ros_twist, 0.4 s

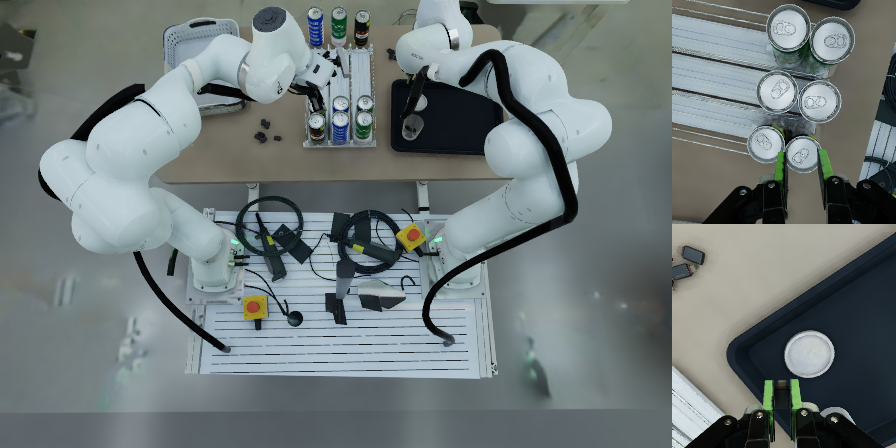R 499 -254 95, -1 0 -100, -60 -80 0, 14. L 351 43 207, 6 -24 -97, -97 -25 1, 31. Camera -242 6 1151, 24 0 -97, -1 -100 0

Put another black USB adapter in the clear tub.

right_twist: {linear: {x: -0.132, y: 0.004, z: 0.031}, angular: {x: 0.00, y: 0.00, z: 0.00}}
right_gripper: {position: 0.000}
left_twist: {linear: {x: -0.002, y: 0.141, z: -0.034}, angular: {x: 0.03, y: 0.00, z: -0.18}}
left_gripper: {position: 0.030}
